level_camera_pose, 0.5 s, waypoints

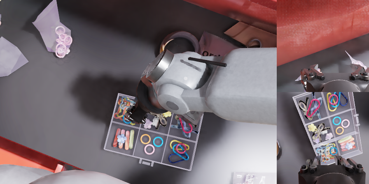R -14 1006 171, -28 96 4, -50 -12 -86, 37. L -369 848 340, 55 59 59, 71 5 -70, 89. Camera 1052, 0 98 20, 100 0 0
R497752293472596504450488414037 L408712335555559559571505430089

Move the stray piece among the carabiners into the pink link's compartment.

R495751289474596494414474457037
